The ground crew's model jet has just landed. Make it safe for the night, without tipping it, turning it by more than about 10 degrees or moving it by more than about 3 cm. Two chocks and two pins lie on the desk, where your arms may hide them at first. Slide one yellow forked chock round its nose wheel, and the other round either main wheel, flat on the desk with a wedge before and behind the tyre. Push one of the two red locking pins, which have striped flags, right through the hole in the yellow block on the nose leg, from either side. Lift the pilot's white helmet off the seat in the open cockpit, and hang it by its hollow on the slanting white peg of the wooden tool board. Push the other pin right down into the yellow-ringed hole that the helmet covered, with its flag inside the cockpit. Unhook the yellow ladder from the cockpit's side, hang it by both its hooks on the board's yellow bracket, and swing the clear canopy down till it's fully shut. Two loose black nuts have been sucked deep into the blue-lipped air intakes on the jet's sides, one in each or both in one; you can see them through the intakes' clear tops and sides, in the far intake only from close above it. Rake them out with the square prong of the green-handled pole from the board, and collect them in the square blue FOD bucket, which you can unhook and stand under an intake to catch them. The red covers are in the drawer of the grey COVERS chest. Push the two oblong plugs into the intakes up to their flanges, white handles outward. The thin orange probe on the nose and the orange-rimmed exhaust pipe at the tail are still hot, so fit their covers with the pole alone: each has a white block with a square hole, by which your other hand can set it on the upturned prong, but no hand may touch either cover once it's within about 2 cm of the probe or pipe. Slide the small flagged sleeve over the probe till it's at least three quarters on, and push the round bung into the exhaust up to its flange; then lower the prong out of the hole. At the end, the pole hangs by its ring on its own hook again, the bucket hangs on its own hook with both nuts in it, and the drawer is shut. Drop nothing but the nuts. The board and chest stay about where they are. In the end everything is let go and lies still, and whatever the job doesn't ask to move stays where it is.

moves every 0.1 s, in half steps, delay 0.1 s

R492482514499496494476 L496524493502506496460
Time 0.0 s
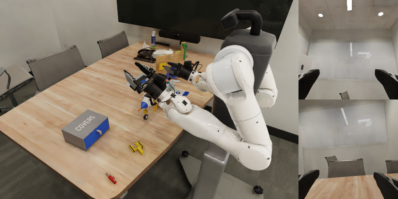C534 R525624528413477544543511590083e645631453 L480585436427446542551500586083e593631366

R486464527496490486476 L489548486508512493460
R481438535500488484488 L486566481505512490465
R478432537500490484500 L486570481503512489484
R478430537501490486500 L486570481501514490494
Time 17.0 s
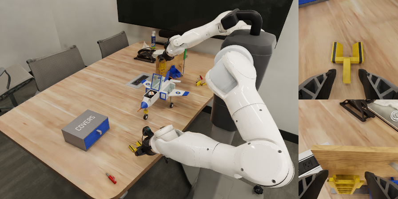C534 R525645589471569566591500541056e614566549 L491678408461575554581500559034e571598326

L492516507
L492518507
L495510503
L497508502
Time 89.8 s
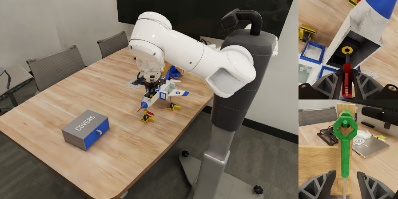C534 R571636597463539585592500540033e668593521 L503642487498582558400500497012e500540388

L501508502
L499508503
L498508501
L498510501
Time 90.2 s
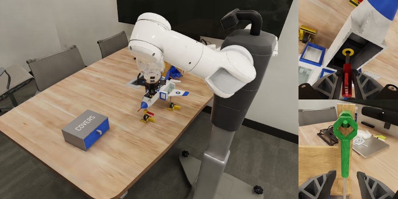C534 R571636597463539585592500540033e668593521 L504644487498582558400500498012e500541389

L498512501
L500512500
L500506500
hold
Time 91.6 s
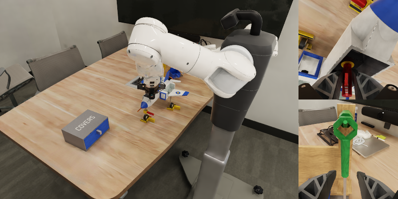C534 R571636597463539585592500540033e668593521 L503650487499582557400500498012e499545391

L500502500498500501513
L500502500500500500510
hold
hold
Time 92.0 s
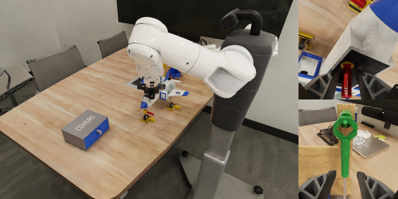C534 R571636597463539585592500540033e668593521 L503651487498582557400500498023e499545392

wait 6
R495504508
R492508517
R490510522502498499500
R488510523
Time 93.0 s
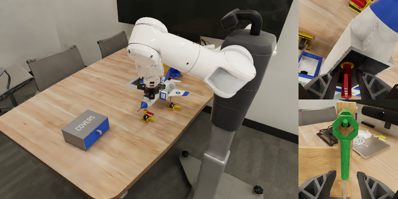C534 R570637599463538585592500540033e667592523 L503651487499582557400500498024e498545392

R495506515
R496506512
R494508513
R492506514
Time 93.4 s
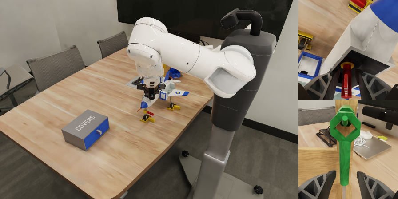C534 R569639603463538585591499541033e664591526 L503651487499582557400500498024e498545392

R495502508
R495502508
R494506509
R493506511
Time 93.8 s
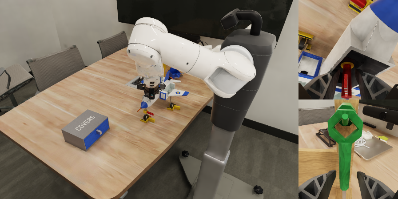C534 R568640605463538585591499540033e663591528 L503651487499582557400500498024e498545392

R495506510
R497502507502500499467e495488510
R498500501502500499467e497490507
R502502499499498498482
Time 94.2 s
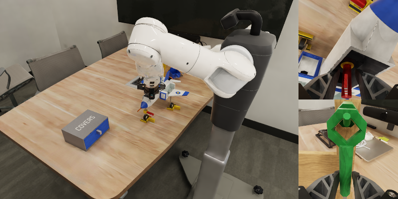C534 R567640606463538585591499541018e661589530 L503651487499582557400500498024e498545392

R502504499498500501488
R502504499500500500488
R502504499499500498488
hold
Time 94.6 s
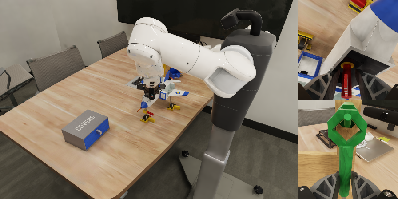C534 R567640606462537585591499541013e661589530 L503651487499582557400500498024e498545392

hold
hold
hold
R502494499 L500480488
R502486499 L502462476
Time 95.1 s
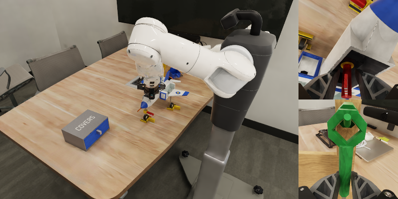C534 R567640607463538585591499541013e661589530 L503650487499582557400500498024e499544391

R504484488 L503454470
R506482480 L506454471499498498500
R506484471505498501490 L510456485499492487509
R506484468509498499490 L516458495498486478509
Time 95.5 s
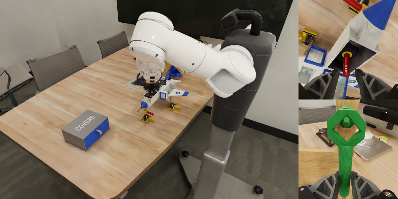C534 R568639603463538584591498541013e664590527 L504640482499582557400502496026e501539383

R497482469517496497490 L513456506501482474505
R487474471526492496490 L515458510501480471500
R481478460531488493490 L513460511498478471500
R476476453533488492490e483468529 L513460513497478472500
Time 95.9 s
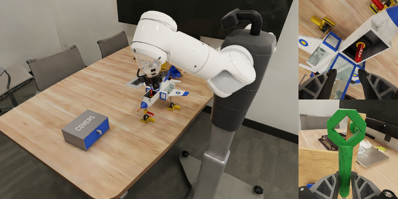C534 R568635598461529587590490543013e665590525 L507633483507581558404520484032e503538378

R469476444532486490490e466460544 L510460513498478473500
R461474439533486489490 L509464511499476475500
R460478438530488491490 L508468509498478478500
R457474437527486495490e481534504 L510472508496480479500
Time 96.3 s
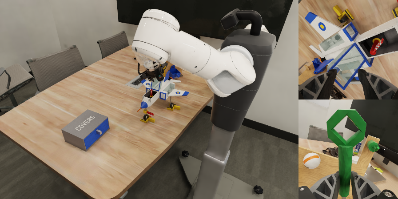C534 R563630586455508589584470545013e658583534 L510624486516579559416542465032e504537377

R465476454521490499490e513564476 L506480506498484485500
R469480456518494499490 L506486506499486487500
R460472449524492497490 L507484508497482483500
R461476447521492499490e503572463 L506482506497484483500
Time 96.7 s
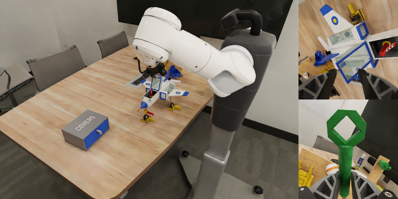C534 R555626575449495586579458545013e657593532 L512620487519578560428553454032e505535377

R461476447520492497490e501570460 L504484507499484487500
R461476447520494497490 L506488506496482486500
R459476443521492499490 L509488506496482486500
R473482467513494502490 L505492504498490492500
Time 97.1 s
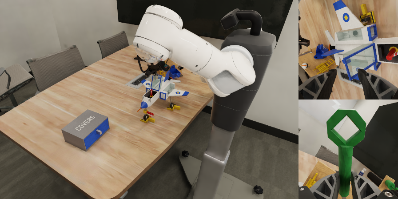C534 R547622564443484581575448542013e656606525 L513616489520576561442560444032e505534377

R473486467513496499490e492538475 L505494501498492492500
R464478452521494496490e487548468 L507492503497486488500
R460482445520492497490 L506490506498482485500
R473486467512494500490 L507496503498490492500
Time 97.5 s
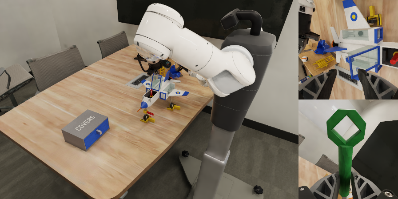C534 R541619554439475576571441538013e654613520 L514614490520575563454564438032e506534377

R472486465514496501490 L507498503498490492500
R463478450522494498490 L509494504497482488500
R456482443521492496490e474534481 L509494504497482488500
R473486467513494499490e486522485 L508496502498490492500
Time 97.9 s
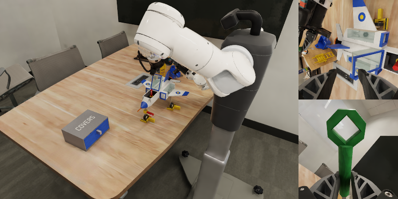C534 R534616545435468569568435533013e649618519 L515613492519574564467566433032e506533377

R476488468513496499490 L508498502498488492500
R464480452522492498490 L509494504497482488500
R460482449521492499490 L511494503497482488500
R465484458521494499490 L510494505498478485500
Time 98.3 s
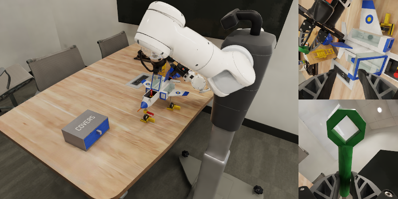C534 R528614536432461562565429528013e645622517 L516612493517574565480568429032e506532377

R469486460520494497490 L514494508496472481500
R482490478511496498490e490510492 L517492508497470483500
R494492494e499506491 L519490507498470485500
R499494503 L521488508500470484500
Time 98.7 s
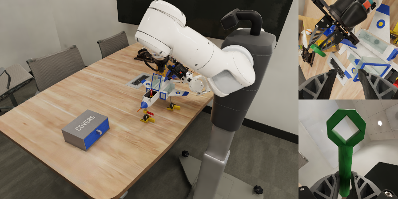C534 R523613529429457555563425522013e642625516 L517610495511573568506567426032e507532378

R498494501 L522488510500468484500
R498492501 L523488512500468484500
R500492500 L523486512501470486500
R500494500 L523486512502470487500
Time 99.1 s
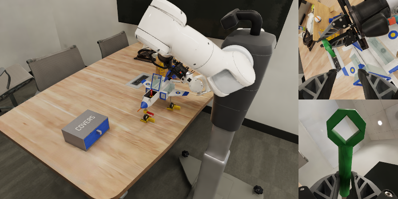C534 R523613530429457555563425522013e642625516 L520607497504572570529566431032e507531379

R500496500 L524486513503468486500
L523488514503468486500
L523488514504468488500
L518490515505470490500
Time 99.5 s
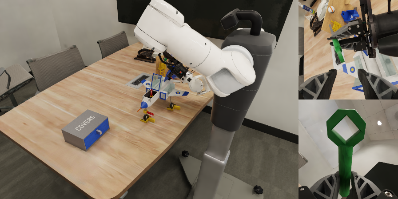C534 R523612530429456555563426522013e642625516 L524603501491570571555563445032e506531384

L517494513505474490500
L512498509503482493500
L511502510504484495500e513480529
L506502513506480494500e518474534
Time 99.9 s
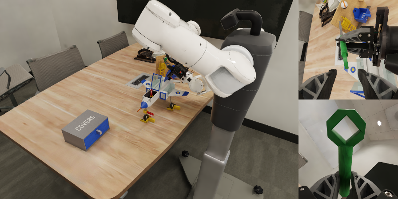C534 R523612530429456555563426522013e642625516 L526601503482568571568561459032e505533391

L503502512505480497500
L502502508503490498500
L504502507504490495500
L502504511506482494500e515484528
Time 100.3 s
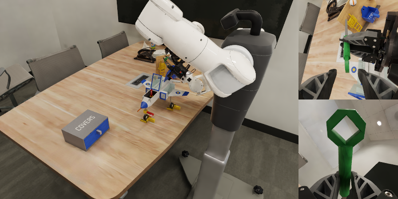C534 R523612530429456555563426522013e642625516 L527602505476566571573561469032e507530396

L505504509502490496500e515482521
hold
hold
hold
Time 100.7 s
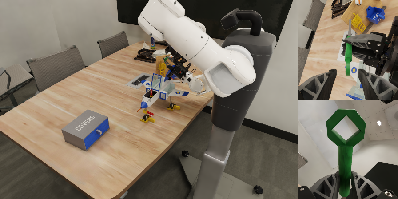C534 R523612530429456555563426522013e642625516 L527602506472565571577559476032e508528401

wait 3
L498508508
L493514516
L493518519498502501500
L493518519
L493518519
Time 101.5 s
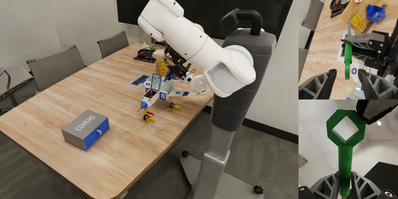C534 R523612530429456555563426522013e642625516 L526605509472565570576559475032e508529403

L493516516
L496512512499502498500
L500506507e505496504
L498506508e505496509
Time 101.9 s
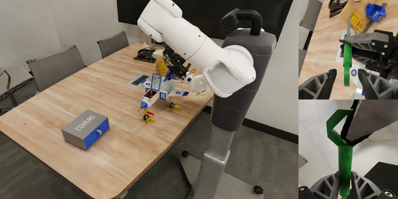C534 R523612530429456555563426522014e642625516 L524608512473566570577559474032e508531406

L496508509
L496510509
L496510509
L499506505500502500468
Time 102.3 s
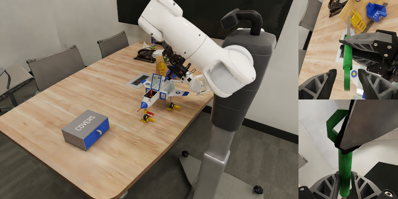C534 R523612530429456555563426522014e642625516 L524609514473566570577559474032e508531408

L501502502500500500468
L501500502500500500482
L501500502500500500494
L501500502500500500494
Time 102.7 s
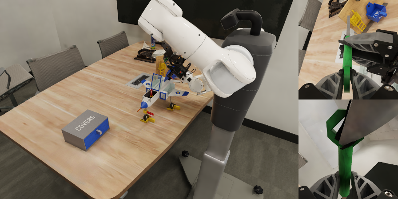C534 R523612530429456555563426522013e642625516 L523610514474566570577559474007e508531408

L501500502500500500494
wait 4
R500498500501500502520
R500498500501500502520
R500502500500500500515
R498504501
hold
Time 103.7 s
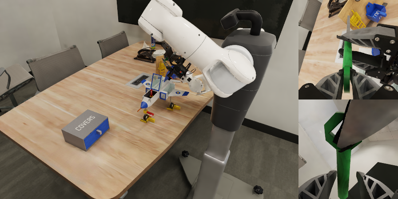C534 R523612530429455555564426522032e642625516 L524610515474566570577559474007e508531408

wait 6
R518510487
R533520473
R541522482490496503500 L488504477506500494494
R544516499481494507500 L478510452514502489494
